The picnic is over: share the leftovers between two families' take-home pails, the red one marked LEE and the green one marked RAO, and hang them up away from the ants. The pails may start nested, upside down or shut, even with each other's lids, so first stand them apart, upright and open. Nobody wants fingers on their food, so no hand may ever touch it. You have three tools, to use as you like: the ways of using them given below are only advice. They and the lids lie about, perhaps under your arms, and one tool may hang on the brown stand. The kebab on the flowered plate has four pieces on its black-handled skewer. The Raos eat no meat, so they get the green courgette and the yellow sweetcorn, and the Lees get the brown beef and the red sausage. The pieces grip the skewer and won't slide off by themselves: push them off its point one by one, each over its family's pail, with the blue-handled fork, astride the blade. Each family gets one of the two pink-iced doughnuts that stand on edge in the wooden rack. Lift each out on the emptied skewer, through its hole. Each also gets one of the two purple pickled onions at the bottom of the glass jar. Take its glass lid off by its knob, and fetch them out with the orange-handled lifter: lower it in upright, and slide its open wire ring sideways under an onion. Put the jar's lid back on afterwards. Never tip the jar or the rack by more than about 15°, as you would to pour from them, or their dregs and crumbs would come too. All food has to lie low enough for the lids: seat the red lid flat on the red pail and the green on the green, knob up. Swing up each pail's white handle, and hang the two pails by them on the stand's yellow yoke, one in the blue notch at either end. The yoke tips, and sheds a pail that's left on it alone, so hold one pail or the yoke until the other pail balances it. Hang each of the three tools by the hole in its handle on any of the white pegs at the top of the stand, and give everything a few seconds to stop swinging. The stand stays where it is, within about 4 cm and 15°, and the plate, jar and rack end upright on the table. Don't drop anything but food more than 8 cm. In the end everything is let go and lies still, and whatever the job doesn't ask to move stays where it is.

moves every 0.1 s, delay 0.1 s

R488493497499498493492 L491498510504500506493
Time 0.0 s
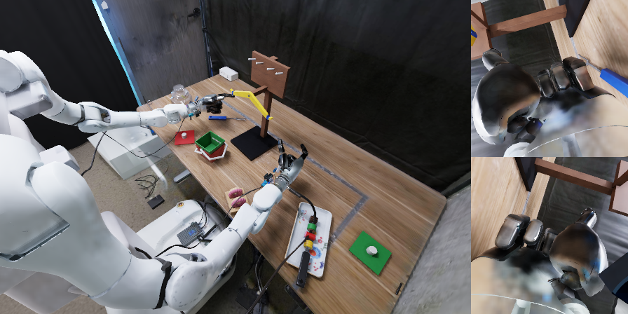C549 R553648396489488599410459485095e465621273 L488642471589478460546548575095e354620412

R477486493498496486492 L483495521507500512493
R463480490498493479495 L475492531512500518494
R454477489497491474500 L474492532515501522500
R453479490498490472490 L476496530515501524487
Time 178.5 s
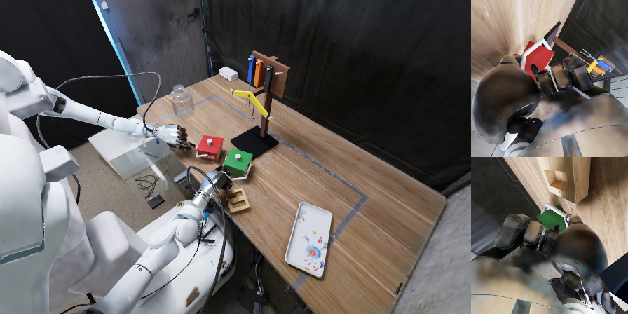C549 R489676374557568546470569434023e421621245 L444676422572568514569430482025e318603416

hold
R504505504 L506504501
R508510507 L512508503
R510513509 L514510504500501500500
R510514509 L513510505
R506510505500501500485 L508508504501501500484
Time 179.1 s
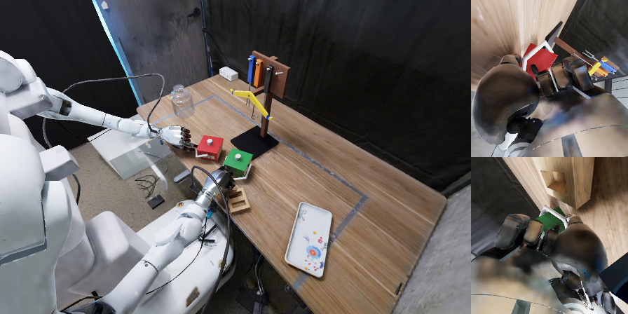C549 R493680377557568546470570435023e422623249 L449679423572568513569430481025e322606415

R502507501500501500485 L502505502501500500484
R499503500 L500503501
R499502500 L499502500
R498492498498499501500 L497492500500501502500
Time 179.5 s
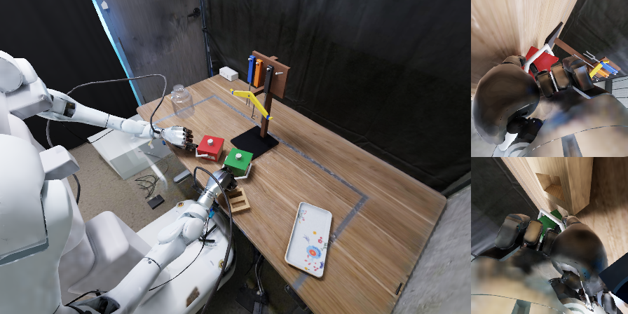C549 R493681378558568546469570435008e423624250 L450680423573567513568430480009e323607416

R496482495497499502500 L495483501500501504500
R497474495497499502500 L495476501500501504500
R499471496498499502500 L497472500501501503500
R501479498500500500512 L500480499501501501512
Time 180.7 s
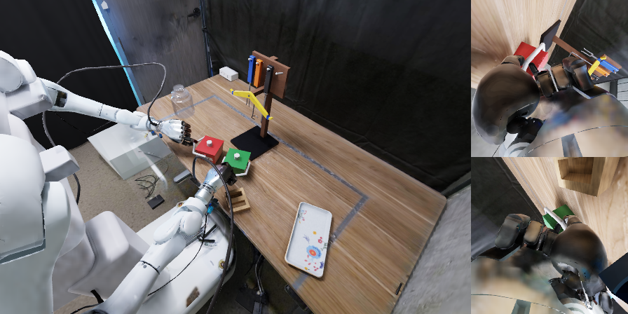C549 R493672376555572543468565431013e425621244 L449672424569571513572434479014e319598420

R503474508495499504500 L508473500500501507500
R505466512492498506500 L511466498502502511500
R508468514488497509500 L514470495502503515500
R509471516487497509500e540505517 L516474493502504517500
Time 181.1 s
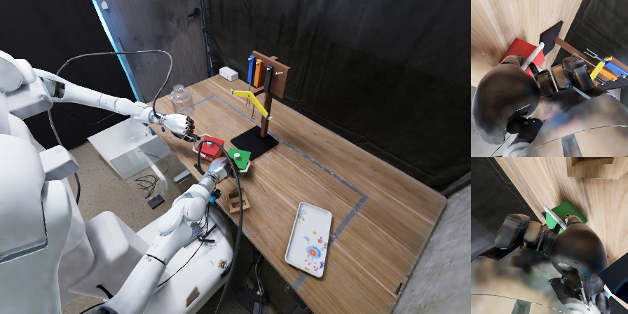C549 R494666379546582534463553424013e431621245 L452665423558581512581445479014e320592425

R511473518488498508500 L518476495502504516500
R511477520488498509500 L520478496502503516500e525507512
R510479521487498510500 L521481496502502517500e533515511
R512481522487498510500 L523482495502502516500
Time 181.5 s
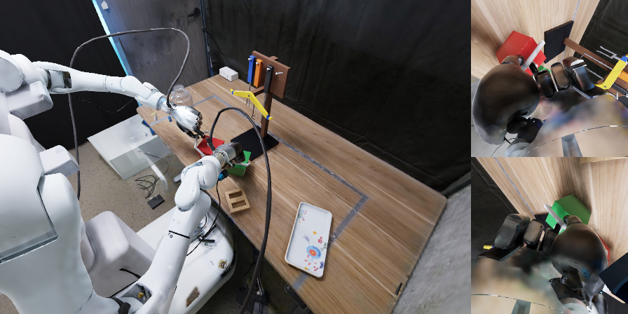C549 R497659385531593517459530414013e447624257 L458658421534593511592470475014e328590432

R512485524487498510500 L524484497502502516500
R512490523487499510500 L523491496501502517500
R511492524487500510500 L523494496501501517500
R501499514492500505500 L509500495501501510500
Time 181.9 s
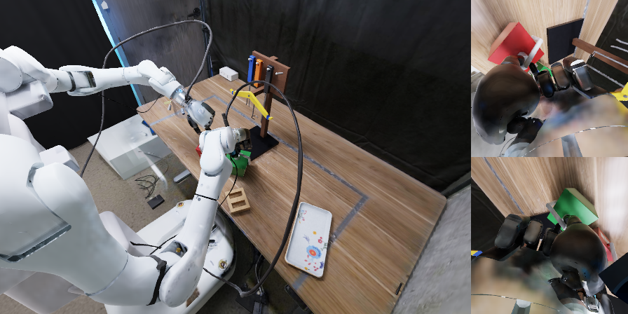C549 R500655393515599498457505410013e462624276 L466654418510599512596494473014e346595436

R492503506e507496502 L497505494
R488507499e503498491 L492507495
R489505501 L495505492
R490504504 L497504492
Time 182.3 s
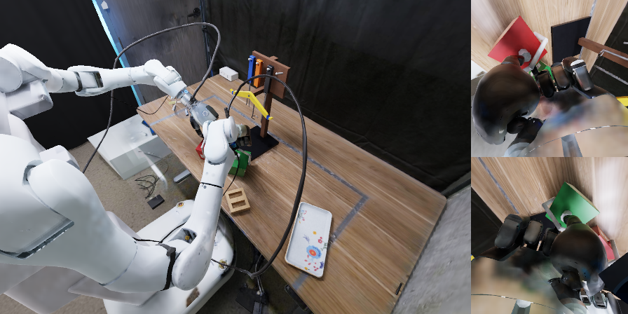C549 R499655395513599494457500410013e466622282 L466655415504599512596499472014e352596437

R491504504 L497503492
R492504503 L498503494
R492504503e503498497 L498503495
R493504503e505497496 L498503495
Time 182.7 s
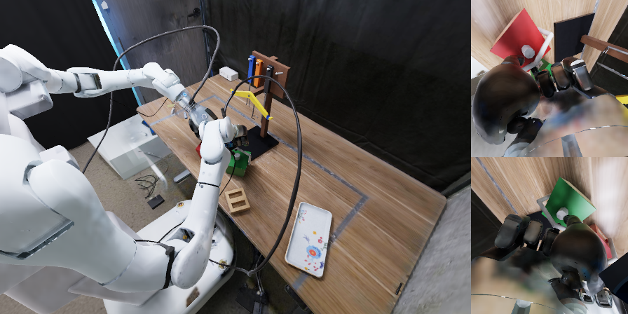C549 R496657397513599494457500410013e465623283 L466656412505599512596499472014e350597436

R496502501500499500494 L499502497501500500493
R498499501500499500494 L499501500501500500493
hold
hold
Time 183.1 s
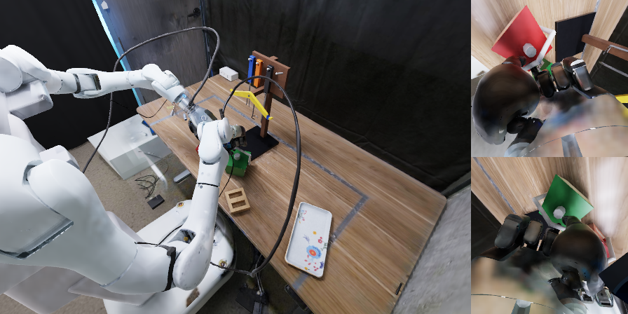C549 R495657397513599494458500409009e467622282 L465657411505599513596499472008e350598435

hold
hold
R500500500500500500492 L500500501500499500494
R500500500500500500492 L500500501500499500494
hold
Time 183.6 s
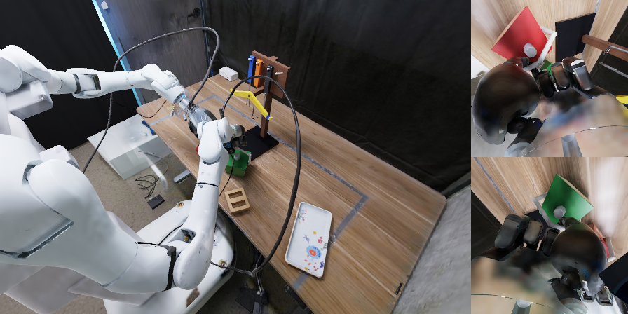C549 R495657397513599494458500409000e467622282 L465657411505599513596499472000e350598435

hold
hold
R500499500 L500498500
R499497501 L500496499
R499497501 L500497499
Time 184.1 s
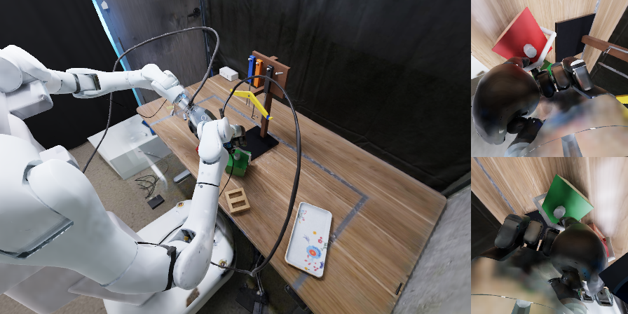C549 R495657397513599494458500409000e467622282 L465656411504599513596499473000e349598435

R500498501
hold
hold
R500489500 L501489500
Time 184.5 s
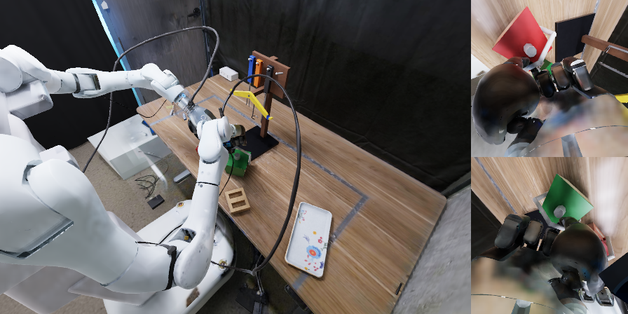C549 R494657397513599494458500409000e467622282 L465656411504599513596499473000e349597436

R500478500 L500479500
R507470498502498499500 L501472507501502498500
R514467496502496499500e525484494 L500470513501502498500
R525470488501494497500e533476485 L497472522502503498500
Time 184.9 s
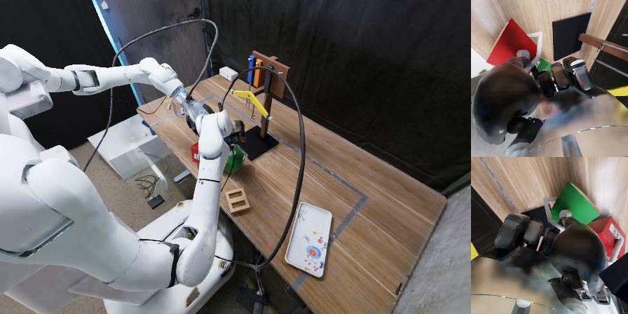C549 R494649396512599494461499408000e470620282 L464649412504599512596499471000e349594437

R532471485501492496500 L495474530504504497500
R533472484501491496500 L495475533504505497500
R535472485502490496500 L496474533504506497500
R535472486502489496500e531463480 L498474533504506496500
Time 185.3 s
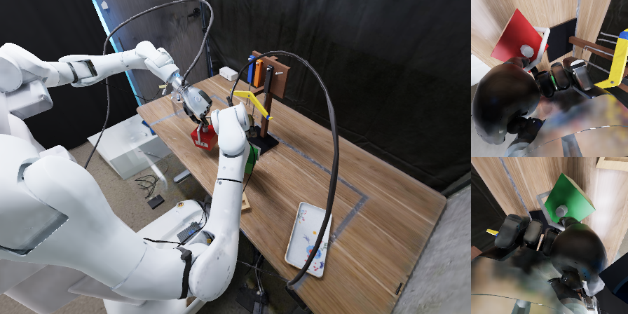C549 R504639390517599496473501404000e482610276 L461640423508598517593498464000e348587441

R535473486501488495500e531459482 L500475533504506496500
R535473487501486494500 L501475533504506496500
R533474489501484495500 L503474534504507496500
R535474492501484495500 L505473533505508496500
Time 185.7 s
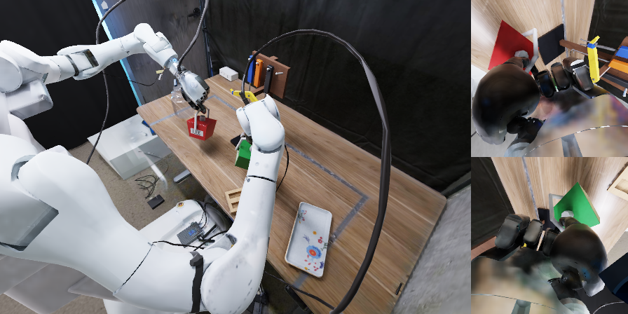C549 R516630384523597502494503400000e492596271 L460631436514597522589497455000e351581444

R534474495501483495500 L507473531505508496500e517480509
R528478498501483495500 L511473530505509495500e519480509
R525481501501484495500 L512475528505510495500
R515488502501490497500 L509483515502506496500
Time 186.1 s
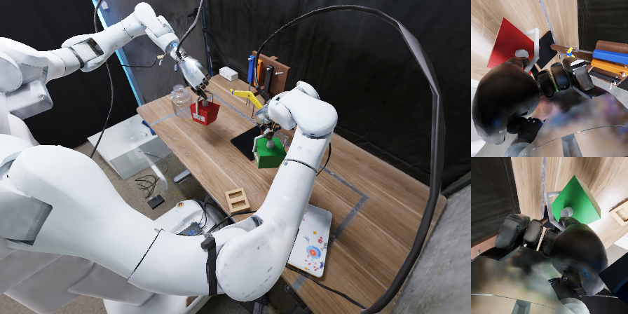C549 R528621382529595509520504402000e500585276 L462622450522593528582497443000e358574447

R512489504501490498500e511478515 L514483512503508496500
R513489507501485496500e514469519 L519485519506511496500e517475506
R512490505500490497500 L515485510503508497500
R508492508500492497500 L517490505503508497500
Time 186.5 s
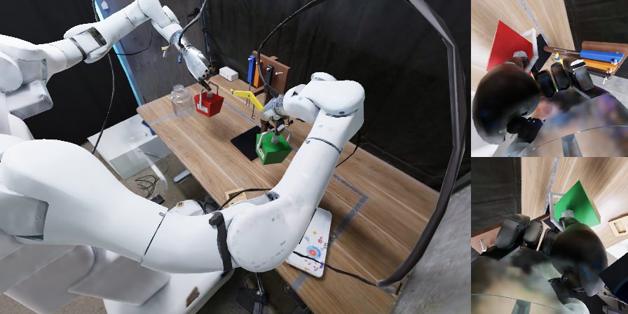C549 R533617384531594516537503407000e505576283 L468616457531590531575497434000e364567449

R505495511500489497500 L521495507504509497500
R506495509500489497500e508466508 L522493505504508496500e513479503
R504496504500494498500 L513494503502505498500e505481502
R503500505500496498500 L508500503502503499500
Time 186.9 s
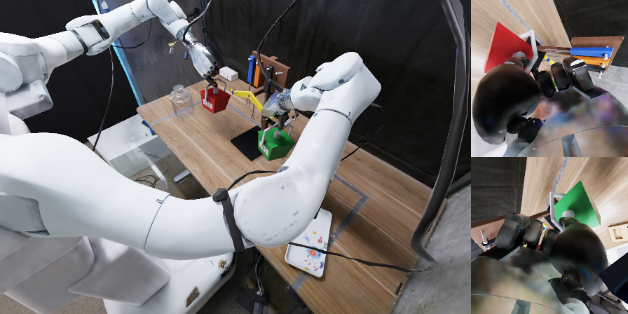C549 R535616387531593520550502413000e508565287 L475613459538587532567497426000e369561450

R501500509500495498500 L511502501502503499500
R499499510500494499500e503484506 L513500497501504499500
R499497509501495499500e503481502 L511498497501503499500e507489500
R503499505500497498500 L509498499501502498500e504488501
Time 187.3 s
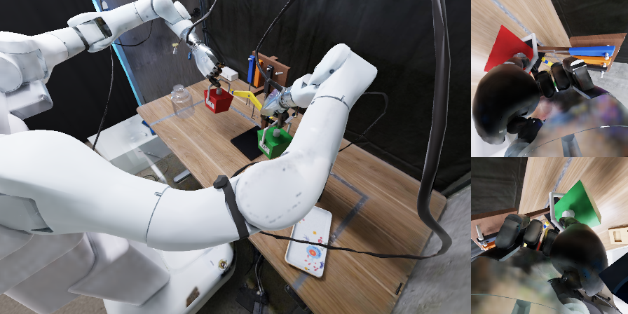C549 R534616390531592523556502417000e508561289 L479614460541586532564498423000e372559450

R501501504500497498500 L507500502502502499500
R500500506501497499500 L507501502502502500500
R500498507501497499500e501485503 L509499499
R500498506e501483502 L507498498500502499500
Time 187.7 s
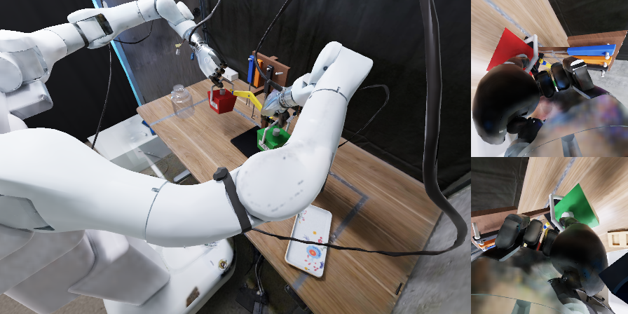C549 R535617392532592524560500420000e509558290 L482615460542585533562500421000e373556450

R502498501 L504498500
L502498500e499494501
R501498501 L502497499e498494501
R501497502 L501498501
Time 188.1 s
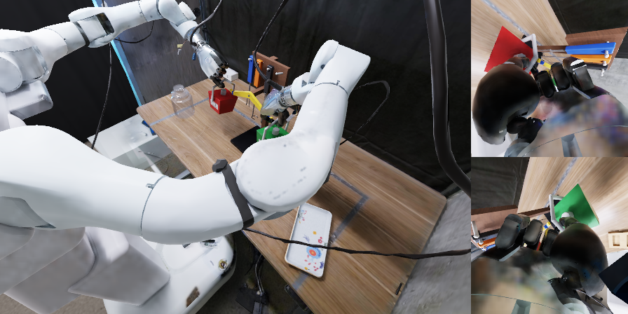C549 R535617393532592524561500421000e509555291 L483615459543584532561499420000e375555450

R501497502
R501498501
hold
hold
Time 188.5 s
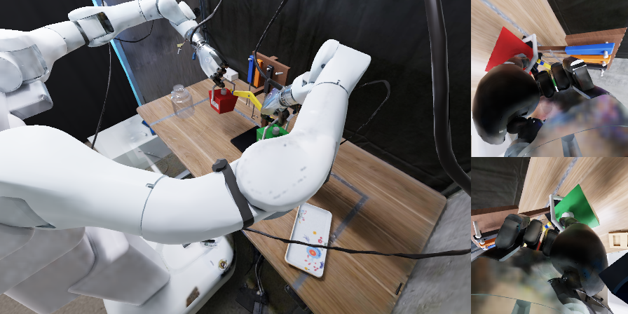C549 R535617393532591525561500421000e509555291 L483614460543584532561499420000e375554450

hold
hold
hold
R495502506 L504505496
R491505512 L508510492
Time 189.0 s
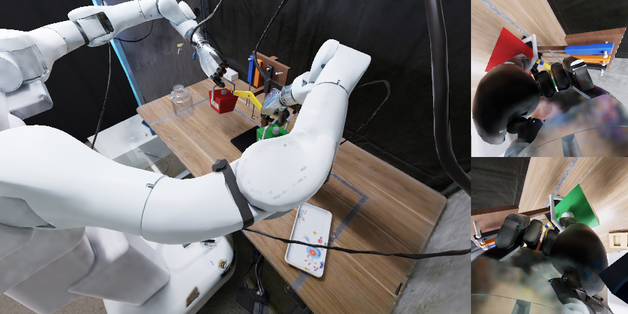C549 R535616393533591525560500420000e509555291 L484614460543584533561499421000e375555450

R487507515 L510512488
R486507514e500496508 L510510487
R486505514e500493508 L511505486
R488503514 L512502484
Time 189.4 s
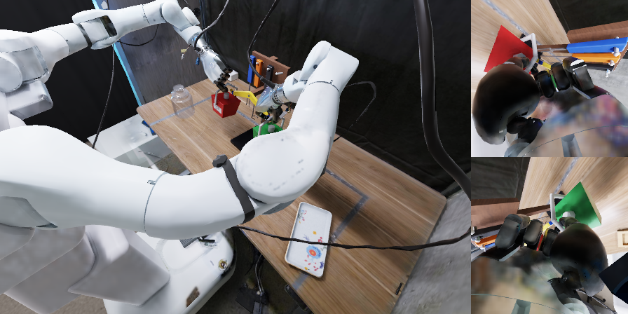C549 R530618399532591525560501420000e509555293 L487618456543584533561499421000e377556450

R488503514 L512500483
R488502514 L511500484e505497499
R493502508 L506500490e502496500
R497507502e500494502 L502505497
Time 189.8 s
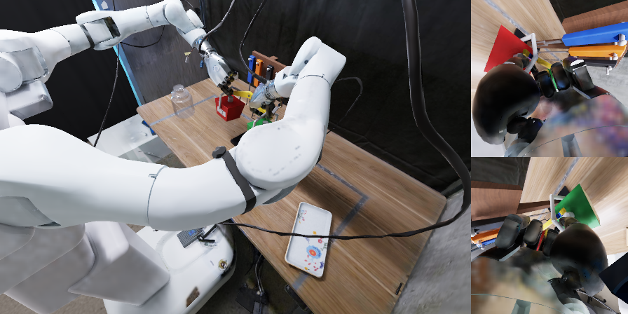C549 R526618405532591525561500421000e509554297 L492618450543584532561499421000e380557449

R500511499e500495500 L500509499
R500513497 L500511498
R499511498 L499511498
R499508499 L500507498
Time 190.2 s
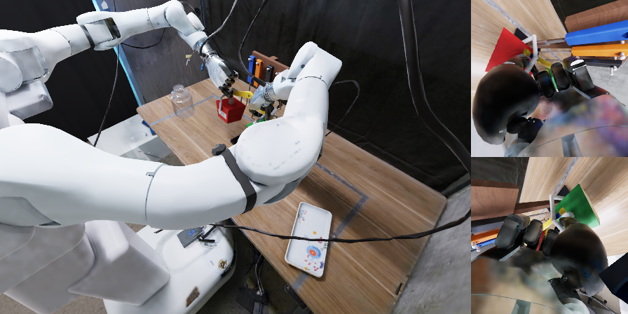C549 R526621405532591525561501420000e509553297 L492621450543584532561499421000e380557449

R499508499 L500506499
R499508499 L499507499
R499508498 L499507498
R499508498e500496501 L499507499
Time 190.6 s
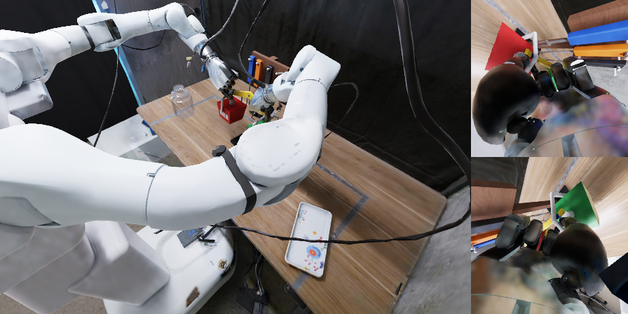C549 R526622406533591526560501420000e509554296 L492623450544584532561499421000e380558449

R498508498e500496501 L499507499
R499508497 L498508498
R498506498 L498506498
R498505498 L498505498
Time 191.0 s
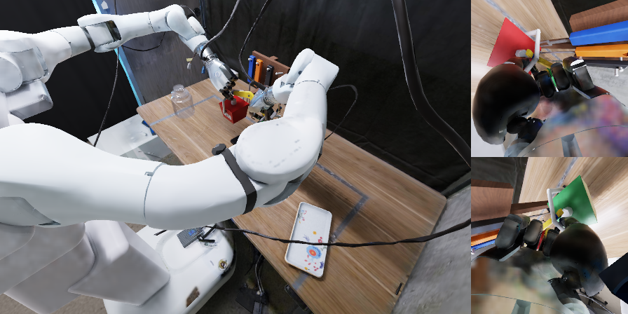C549 R526624406532591526560501420000e509553296 L493624450544584532561499421000e380559449

R499505497 L498504498
R499505497 L498504499
R498505498 L498503499
R499504498 L498503498
R499503498 L499503499
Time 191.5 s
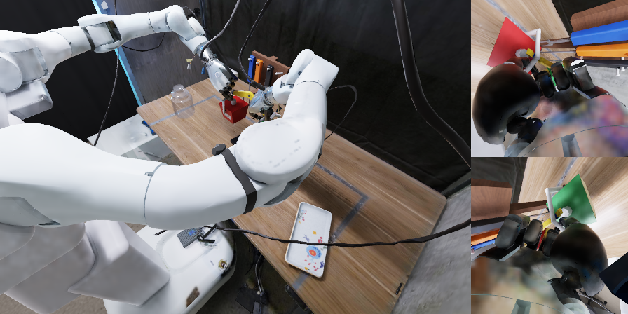C549 R526624406532591526561501420000e509553296 L492624450544584532561499421000e380559449

R500502499 L499502499
hold
hold
hold
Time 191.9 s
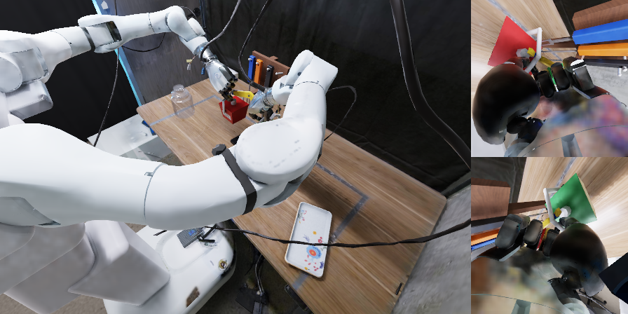C549 R525625405532591525561501421000e509554296 L492625450544584532561499421000e380559449

hold
hold
hold
hold
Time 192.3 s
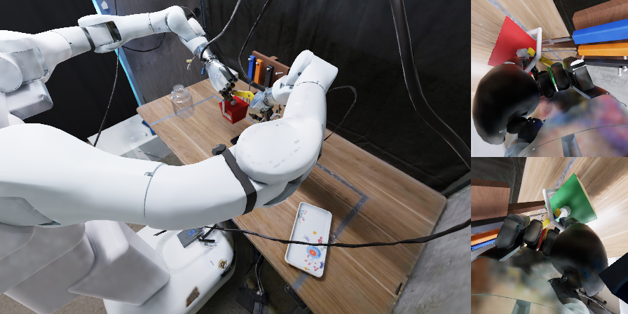C549 R526625405532591525561500420000e509554296 L492625450544584532561499421000e380559449

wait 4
R500499500500499500514 L500500500500500500514
R500499500500499500511 L500500500500500500511
R500499500500500500516 L500500500500500500517
R501499500500500500511 L500500500500500500511
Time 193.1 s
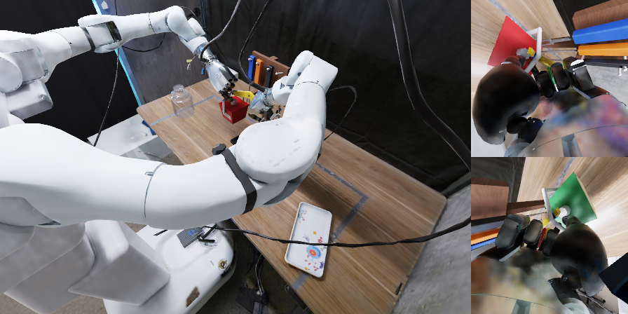C549 R525625405532591525561500421011e509554297 L492625450543584532561499421012e380559449

R500499500500500500506 L500500500500500500505
hold
hold
hold
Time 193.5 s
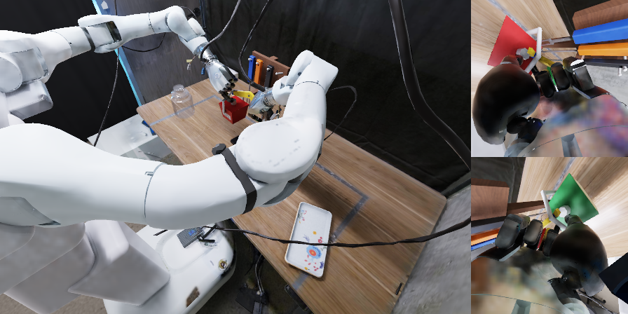C549 R525625405532591525561500421018e509554297 L492625450543584532561499421019e380559449

hold
R500499500500500500511 L500500500500500500512
R500499500500500500511 L500500500500500500512
R500500501500500500506 L500500500500500500505
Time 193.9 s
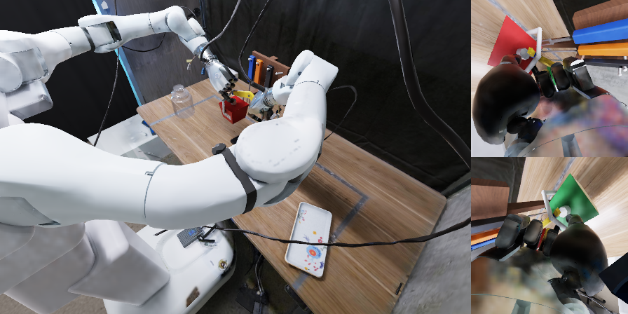C549 R525625405532591525561500421026e509553297 L492625450543584532561499421027e380559449

hold
hold
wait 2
R497491497 L496492497
R494482495 L492483494
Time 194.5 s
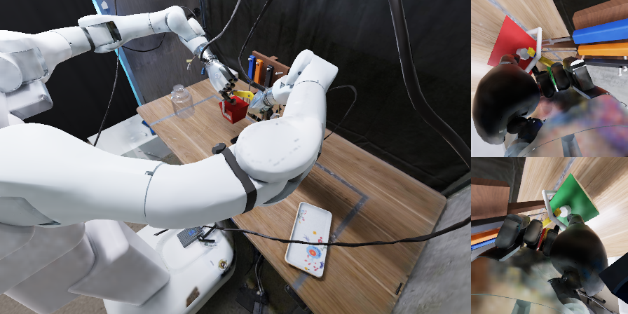C549 R525625405532592524561500421029e509553296 L491624449543585532561499421029e379559449

R492476494 L489477493
R492475493 L488475493
R489476479 L475477492
R487477468 L464478492
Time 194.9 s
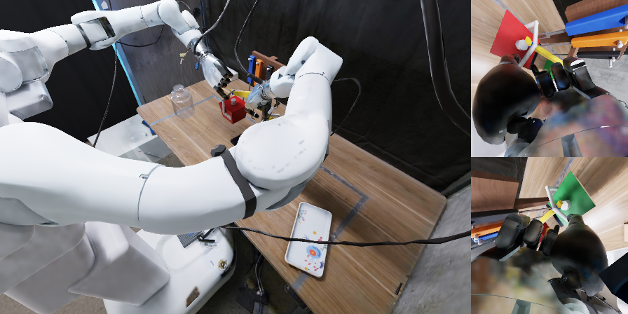C549 R522616401532592524561500421029e509550291 L486617446543585532561499421029e373557450

R487479460 L457481492
R485481458e494488454 L454484490
R488486467e493489465 L465488493e462489497
R492492478 L477492496e475490497
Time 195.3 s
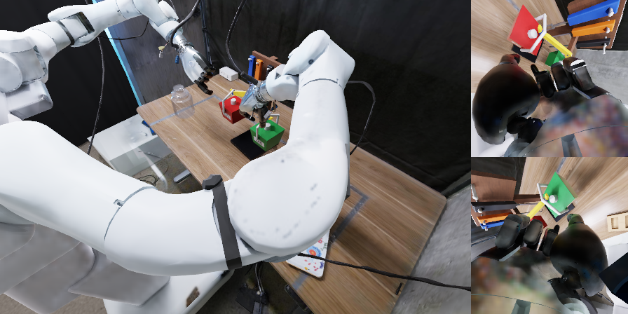C549 R517608386532592525561501421029e508547276 L469610443543584532561499421029e357554451

R494496487 L487495497
R497497491 L491497499
R498498496 L496498499
L498498501
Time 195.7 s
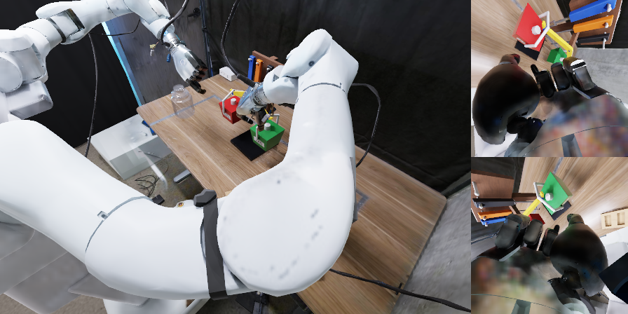C549 R515607380532592525561500421029e506545270 L463608441543584532561499420029e351552450

L500499501
hold
hold
hold
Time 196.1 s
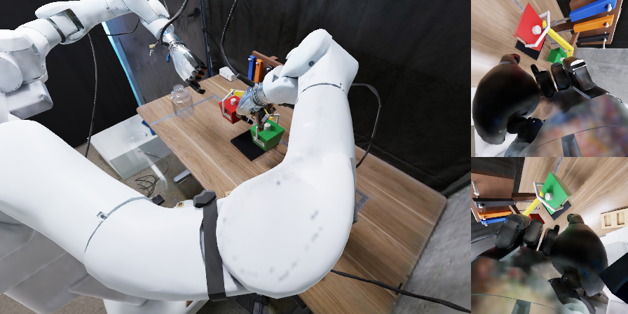C549 R515607380532592525561500421029e506545270 L463608441543584532561499420029e351552450

hold
hold
hold
hold
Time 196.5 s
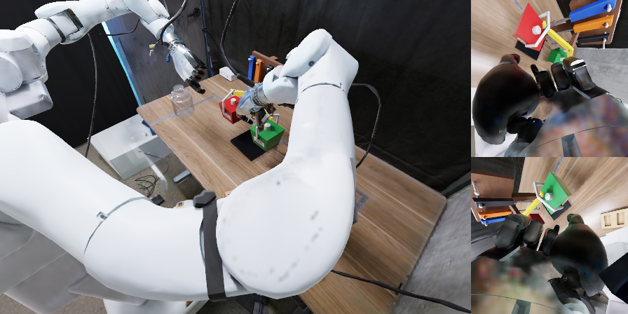C549 R515607380532591525561500421029e506545270 L463608441543584532561499420029e351552450

hold
hold
hold
hold
